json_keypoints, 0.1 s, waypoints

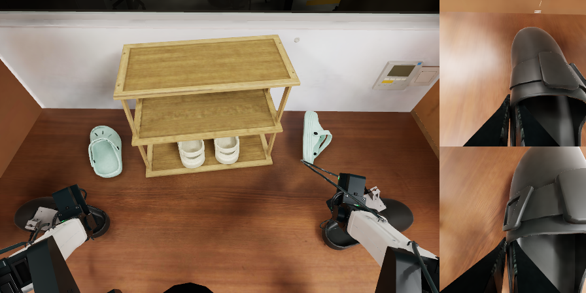R 292 -375 47, 37 -46 -81, -89 -42 -17, 9. L 214 480 49, 11 71 -70, 99 -10 5, 7. Camera -11 9 786, 59 1 -80, 2 -100 0
{"right": {"points": [248.4, -319.8, 144.4, 305.4, -368.6, 49.7, 279.2, -380.8, 44.7]}, "left": {"points": [201.6, 394.9, 132.8, 227.7, 478.9, 50.1, 201.2, 481.6, 48.8]}}

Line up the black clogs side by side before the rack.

{"right": {"points": [255.5, -320.7, 179.7, 308.2, -371.0, 83.8, 290.4, -379.3, 80.4]}, "left": {"points": [207.7, 398.3, 169.2, 230.2, 483.2, 86.7, 210.3, 485.1, 85.7]}}
